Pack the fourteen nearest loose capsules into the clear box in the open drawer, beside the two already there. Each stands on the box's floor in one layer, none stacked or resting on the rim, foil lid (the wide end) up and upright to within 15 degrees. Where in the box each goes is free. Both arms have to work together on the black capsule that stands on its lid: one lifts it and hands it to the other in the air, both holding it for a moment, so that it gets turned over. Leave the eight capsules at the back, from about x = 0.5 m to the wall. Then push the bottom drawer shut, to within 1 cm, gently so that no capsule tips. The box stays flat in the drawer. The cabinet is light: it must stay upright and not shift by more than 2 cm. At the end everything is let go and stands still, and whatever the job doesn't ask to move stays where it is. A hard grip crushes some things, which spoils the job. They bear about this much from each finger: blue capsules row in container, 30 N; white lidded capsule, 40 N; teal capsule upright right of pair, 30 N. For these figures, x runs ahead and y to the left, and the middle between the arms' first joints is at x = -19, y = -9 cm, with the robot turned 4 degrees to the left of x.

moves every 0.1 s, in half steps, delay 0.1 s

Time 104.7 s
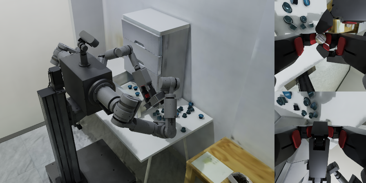C534 R530781632476577559417516446006e544748524 L533783629541580455532442425012e435728707

hold
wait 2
R502496497500500500540
R503494495500500500540
R502492494500500500540
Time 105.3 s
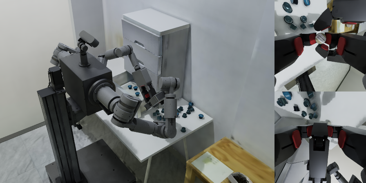C534 R531781631476577559417516446043e544748524 L533783629541580455532442425009e435728707

R501490496500500500540
R502492494500500500540 L497490505
R502492494500500500522 L490482510
R509488470505504503508e492518477 L477460525
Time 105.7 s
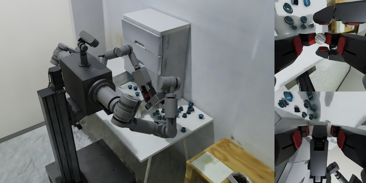C534 R531780629476578558417515446102e544748522 L532782629541580455531442425006e435727708

R515484444510508507500e485532448 L466442537
R517516417518514513500 L457446560504494505500
R519542401526520519500 L450458577507490510500
R520568389530524524500 L442482599513484516500
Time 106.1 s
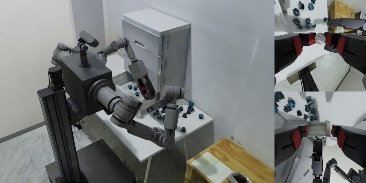C534 R535782613476568570411514457106e532759504 L523771641539582459536445425005e433721715

R519574386532526528500 L438498611518480520500
R516578388532524530500 L437508617519478521500
R514576394534520529500 L437512617518478520500e495482514
R509566428525516523500 L441524618518480520500e494498508
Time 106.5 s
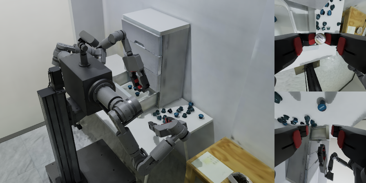C534 R539795593478547585404506472106e506771481 L512771662533591473552459425005e432714720

R505560459517512517500 L448534615516480519500
R501540488511504508500 L451544615515480520500
R501522506 L451550615515480520500
R500508507 L451552615516482519500e489522509
